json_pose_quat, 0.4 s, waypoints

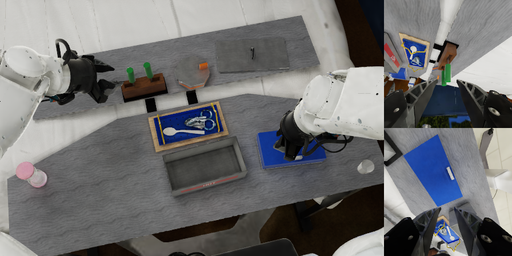R 338 -207 254, 11 19 -98, -85 52 1, 35. L 562 147 313, 29 -65 -70, 92 40 0, 42. Camera 72 65 1143, 35 -8 -93, -22 -98 0
{"right": {"position": [0.338, -0.207, 0.254], "rotation": [0.093, -0.487, 0.867, 0.056], "gripper": 0.035}, "left": {"position": [0.562, 0.147, 0.313], "rotation": [0.323, 0.505, 0.773, -0.208], "gripper": 0.042}}

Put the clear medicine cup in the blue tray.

{"right": {"position": [0.315, -0.256, 0.254], "rotation": [0.095, -0.481, 0.870, 0.055], "gripper": 0.036}, "left": {"rotation": [0.324, 0.503, 0.774, -0.208]}}
